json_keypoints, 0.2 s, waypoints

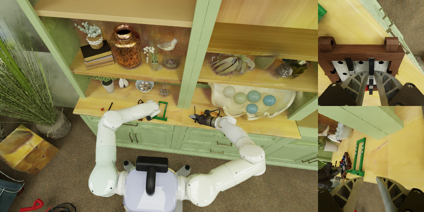R 528 -239 109, 46 71 -54, 3 -62 -79, 20. L 575 152 35, 35 34 -87, -68 73 1, 7. Camera -100 -33 1222, 54 3 -84, 7 -100 1
{"right": {"points": [472.9, -324.2, 173.2, 527.3, -226.9, 124.6, 528.7, -251.4, 93.4]}, "left": {"points": [533.0, 110.4, 139.6, 565.9, 161.5, 35.3, 584.3, 141.8, 34.9]}}

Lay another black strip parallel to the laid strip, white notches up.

{"right": {"points": [473.8, -324.6, 173.7, 528.4, -227.2, 125.4, 529.8, -251.9, 93.8]}, "left": {"points": [530.9, 108.4, 137.6, 566.4, 156.8, 33.2, 580.1, 142.2, 33.0]}}
